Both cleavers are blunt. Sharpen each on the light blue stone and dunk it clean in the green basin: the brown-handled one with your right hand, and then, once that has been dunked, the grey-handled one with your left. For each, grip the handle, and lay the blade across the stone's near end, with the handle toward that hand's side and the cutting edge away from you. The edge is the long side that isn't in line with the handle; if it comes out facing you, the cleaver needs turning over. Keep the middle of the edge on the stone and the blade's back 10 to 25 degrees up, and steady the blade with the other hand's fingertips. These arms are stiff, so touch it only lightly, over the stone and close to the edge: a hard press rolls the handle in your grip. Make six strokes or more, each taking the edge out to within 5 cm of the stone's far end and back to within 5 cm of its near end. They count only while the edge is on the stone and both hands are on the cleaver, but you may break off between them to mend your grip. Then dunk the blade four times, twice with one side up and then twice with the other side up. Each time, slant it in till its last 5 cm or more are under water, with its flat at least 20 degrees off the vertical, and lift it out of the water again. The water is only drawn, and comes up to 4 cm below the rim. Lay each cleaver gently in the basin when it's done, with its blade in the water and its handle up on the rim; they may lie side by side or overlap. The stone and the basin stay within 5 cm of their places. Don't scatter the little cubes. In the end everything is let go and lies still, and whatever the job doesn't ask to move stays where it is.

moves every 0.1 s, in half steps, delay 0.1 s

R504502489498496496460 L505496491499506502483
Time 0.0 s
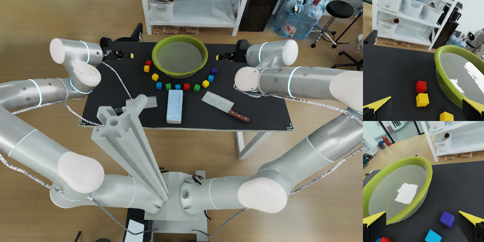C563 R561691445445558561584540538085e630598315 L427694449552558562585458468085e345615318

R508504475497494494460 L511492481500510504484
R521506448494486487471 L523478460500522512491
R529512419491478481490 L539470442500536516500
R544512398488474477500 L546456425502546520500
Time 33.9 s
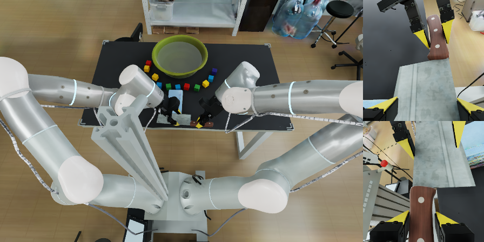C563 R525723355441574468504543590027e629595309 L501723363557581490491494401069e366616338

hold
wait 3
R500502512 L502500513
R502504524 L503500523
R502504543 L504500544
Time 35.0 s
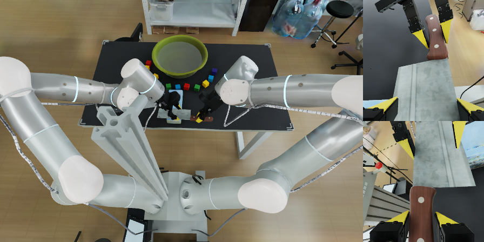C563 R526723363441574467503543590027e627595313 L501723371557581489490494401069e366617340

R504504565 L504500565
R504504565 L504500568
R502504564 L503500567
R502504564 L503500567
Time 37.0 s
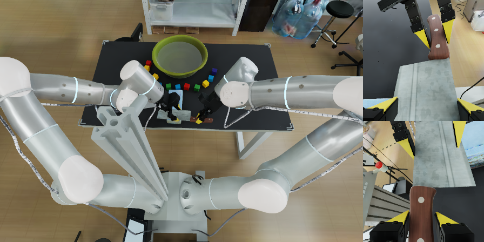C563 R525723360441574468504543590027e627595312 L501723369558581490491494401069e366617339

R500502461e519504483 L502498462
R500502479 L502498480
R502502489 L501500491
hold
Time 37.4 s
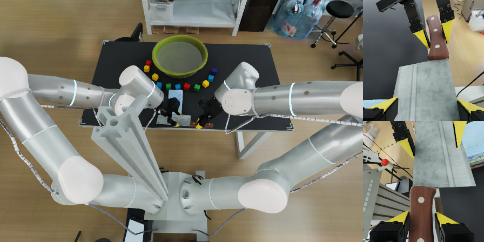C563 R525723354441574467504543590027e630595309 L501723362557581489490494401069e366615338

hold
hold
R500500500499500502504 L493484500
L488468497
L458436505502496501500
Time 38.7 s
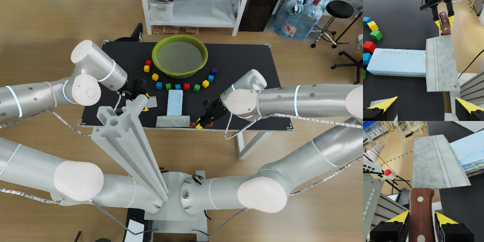C563 R525723354428563473502541591027e636599308 L458697372551586499502498400069e346599291

R502498501501512526500 L370478547503482506500
R502498504501514526500 L410488531501488505500
R502498508500514523500 L441492521501490503500
R502498508500510516500 L472496509
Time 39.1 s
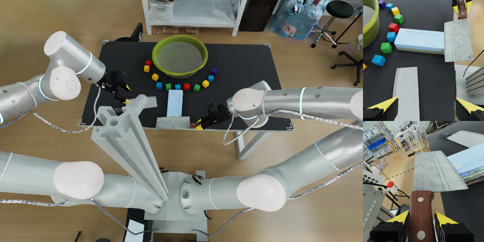C563 R524723353416549479501540591027e641603307 L437693380547588506512500401069e345597277

R502498508500506512500 L488500500
R501498505500504507500
R501500505
R501498505 L499504497
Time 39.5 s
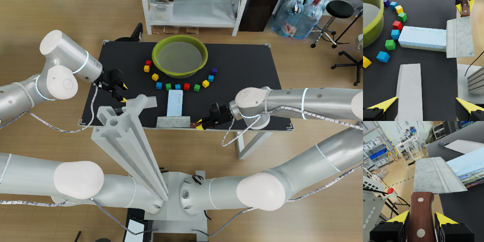C563 R524722353412543482501541591027e644605307 L434692381547588507513501401069e345597275

R500498504 L499504497
R500498504 L501502498
hold
hold
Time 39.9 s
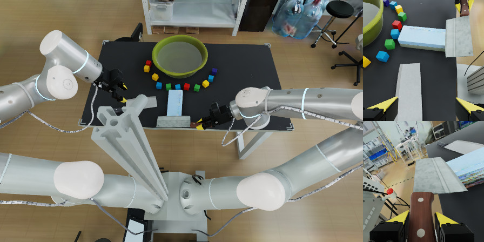C563 R525722354412543482502541591027e644605307 L434693381547588506513500401069e345597275

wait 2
R501490503501500498490
R501482505504498498490
R499456513512498495490
R499436518516498493490
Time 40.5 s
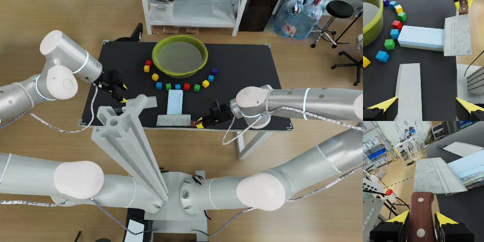C563 R525720355412545483502539592027e644604305 L434693381547588506513500401069e345597275

R498418536525496489490
R497410552529494487490
R497408565530494488490
R498410575530496488490
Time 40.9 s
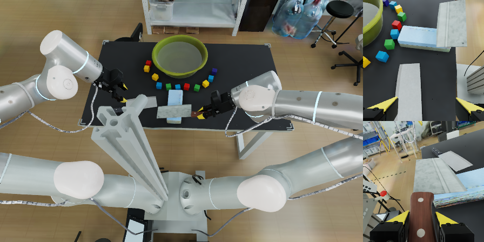C563 R525706363417554489503525597027e646601296 L434693381547588506513500401069e345597275

R501404586508508486490
R501396589489518487490
R505398591467534490490
R506404585446546494490
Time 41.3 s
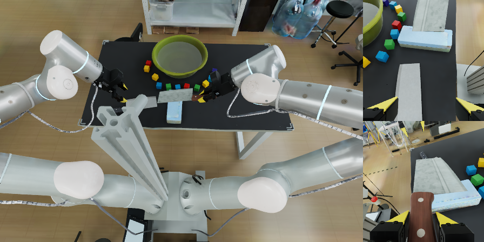C563 R526689378422563493515528595027e645600293 L434693381547588506513500401069e345597275

R504414584442548496490
R504418588441550498490
R502426587440552500490
R501432589442554501490
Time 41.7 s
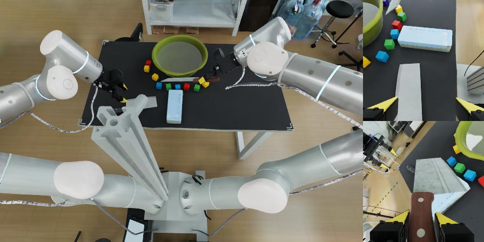C563 R527673391422562492545565561027e641597297 L434693381547588506513500401069e345597275

R501440589443554502490
R501446586442554503490
R501456586443556506490
R501462589444556504490
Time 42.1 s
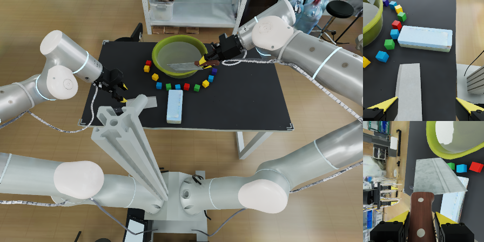C563 R527662406418558498558582505027e635595303 L434693381547588506513500401069e345597275

R502472587445558507490
R501476586447558508490
R504486581447558508490
R503490583448560509490
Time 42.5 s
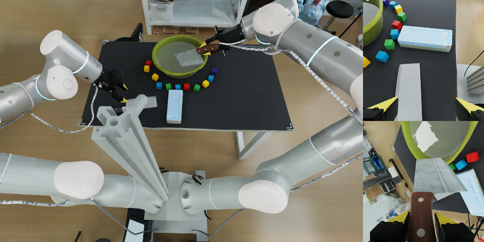C563 R527655423417554510542574448027e629594308 L434693381547588506513500401069e345597275

R504496581450560510490
R503502578450560510490
R503510578451562513490
R502514575452562514490
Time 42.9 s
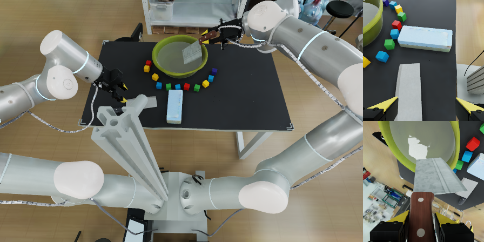C563 R529654440420553527502548412027e622591312 L434693381547588506513500401069e345597275

R505522570454562515490
R510524571458562517490
R510528559464556518490e443490522
R510532550468548516490
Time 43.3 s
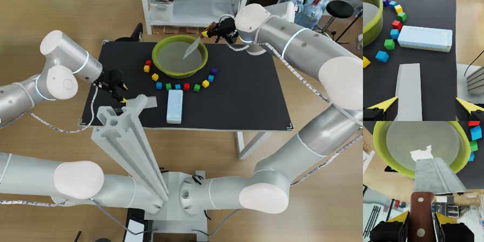C563 R532656455429554545455514412027e612589315 L434693381547588506513500401069e345597275

R507526532478532510490
R503518523488520505490
R500506512495510501490
R498502503
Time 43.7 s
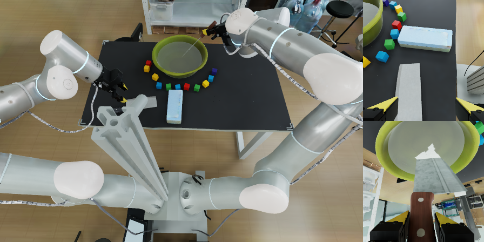C563 R534660461435555552436497423027e605588318 L434693381547588506513500401069e345597275

hold
hold
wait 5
R499516502
R498530503
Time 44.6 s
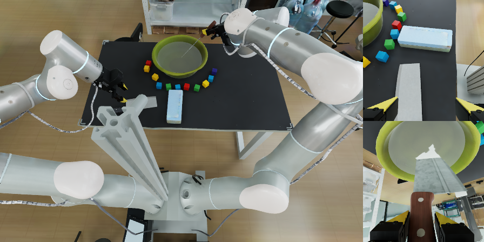C563 R533660461435556552436497423027e603588319 L434693381547588506513500401069e345597275

R494562506
R491584507
R489596507
R486596508
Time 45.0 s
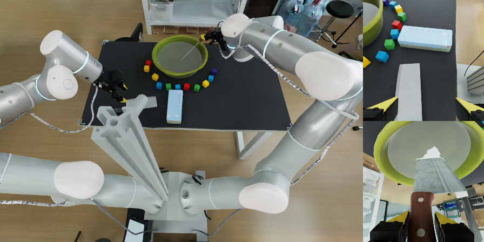C563 R533668463435555553436498423027e603590322 L434693381547588506513500401069e345597275

R485580510
R486568508
R490548506
R493534505
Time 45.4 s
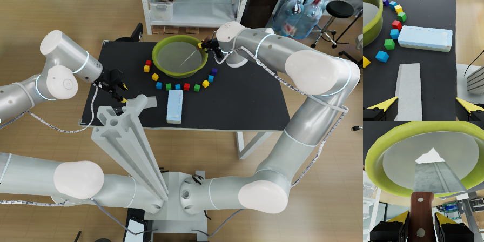C563 R530684464436556552436498423027e601596330 L434693381547588506513500401069e345597275

R496516502
R497506501
R501488498
R505476496
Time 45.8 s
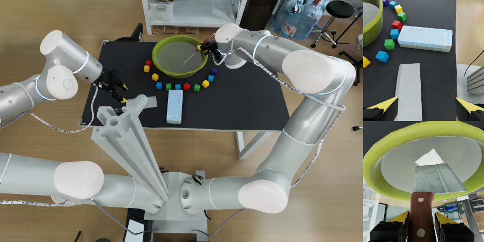C563 R530687465436556552436497423027e600597332 L434693381547588506513500401069e345597275

R511448490
R517428487
R519416488
R518414485
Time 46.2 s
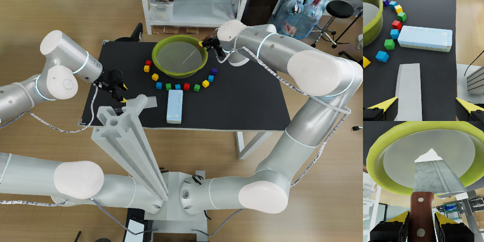C563 R531678463436556552436497423027e601594327 L434693381547588506513500401069e345597275

R514434488
R511452490
R505490496
R500516500
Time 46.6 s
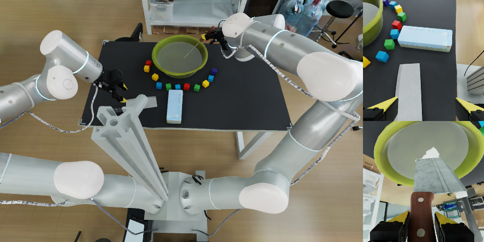C563 R533667462435556552436497423027e603590322 L434693381547588506513500401069e345597275

R493550505
R485574510
R482586510
R482588510
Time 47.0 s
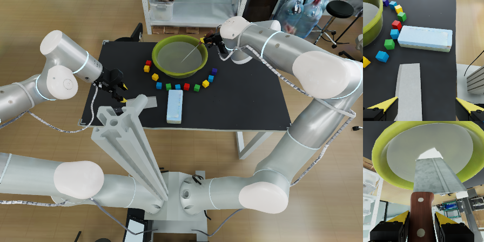C563 R532673463435555553436498423027e602592325 L434693381547588506513500401069e345597275

R486568508
R490550506
R494524503
R496508502
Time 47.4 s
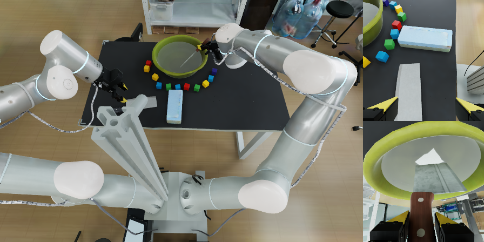C563 R530686465436556552436498423027e601597332 L434693381547588506513500401069e345597275

R501488498
R505476496
R511450490
R516430489
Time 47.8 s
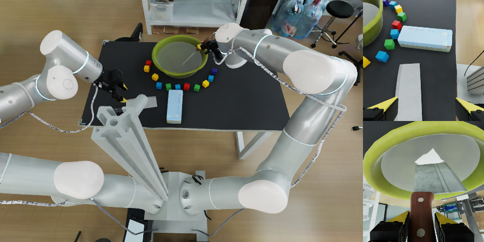C563 R530686465435556552436497423027e600597332 L434693381547588506513500401069e345597275

R519416488
R518414485
R514432488
R511450490
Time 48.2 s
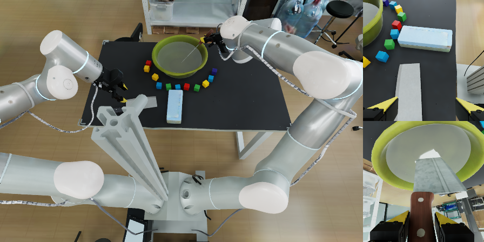C563 R533671462435556552436497423027e603591324 L434693381547588506513500401069e345597275

R506476494507494495490
R504490498512486491490
R503494499519468483490
R505488503530452476490
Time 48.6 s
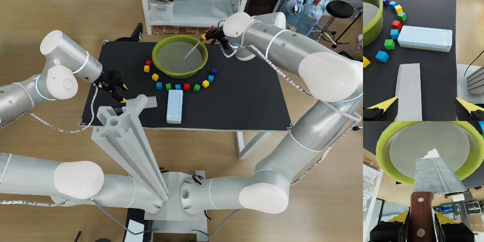C563 R533667461434557549444507417027e605590321 L434693381547588506513500401069e345597275

R512480512536448475490
R512480512537446476490
R508482510538444474490
R506484510538444474490
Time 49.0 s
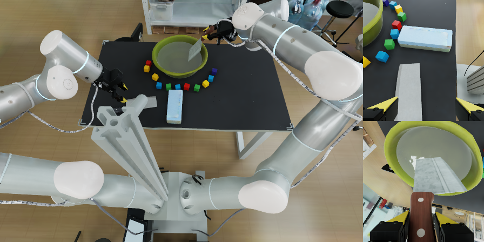C563 R533665460429560536486538409027e610594325 L434693381547588506513500401069e345597275

R504490509538442474490
R500492507538442474490
R503496506537442476490
R500498504537440476490
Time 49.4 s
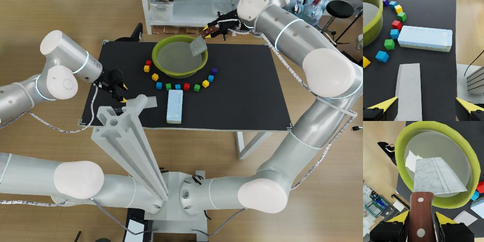C563 R534664460429567522534560428027e610598330 L434693381547588506513500401069e345597275

R500502504537440476490
R500504504537442476490
R499508502537440476490
R498512499537440476490
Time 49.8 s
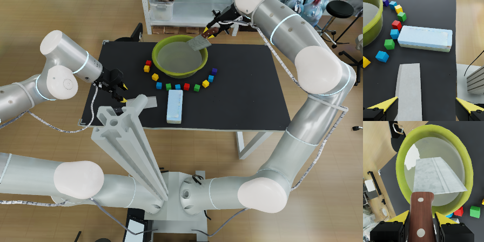C563 R536665460436576511571564471027e606602335 L434693381547588506513500401069e345597275

R498516496537440476490
R499520495535438476490
R498524492535436476490
R499526495536438477490
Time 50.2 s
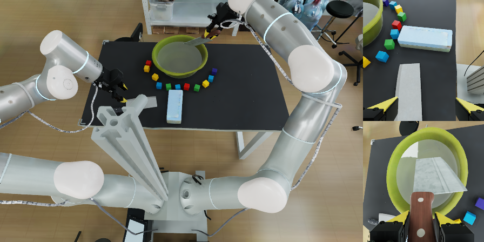C563 R538669460447584506583550524027e603603337 L434693381547588506513500401069e345597275

R500532493536438477490
R500536488534436478490
R504534489531438479490
R508534491530442480490
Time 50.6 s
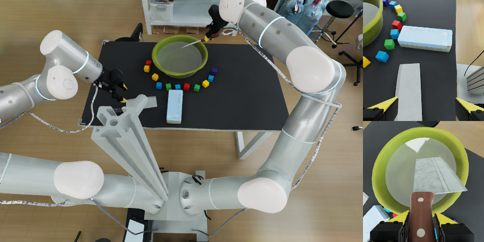C563 R539675460459591509566524571027e603602337 L434693381547588506513500401069e345597275

R506526490521460487490
R503522488511476493490
R503512490505488496490
R503504495
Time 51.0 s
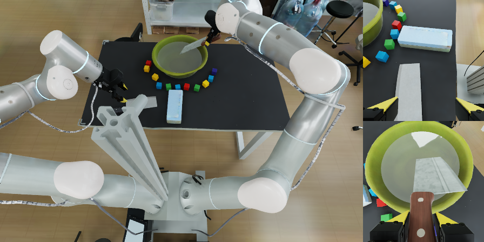C563 R540679460464593512547507588027e605602335 L434693381547588506513500401069e345597275

hold
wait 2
R497510501
R492522502
R482548503
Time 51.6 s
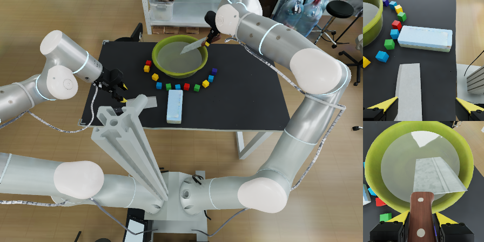C563 R540679460464593512546506589027e605602335 L434693381547588506513500401069e345597275

R475570504
R472586504
R471590506
R478572506
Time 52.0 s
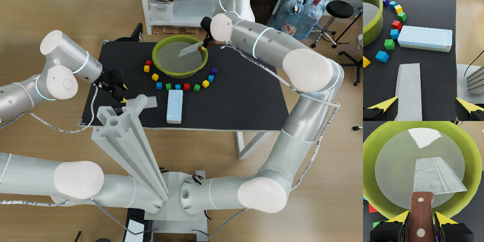C563 R536688461463592513546506589027e603604338 L434693381547588506513500401069e345597275

R483554502
R493528500
R498514499
R505494496
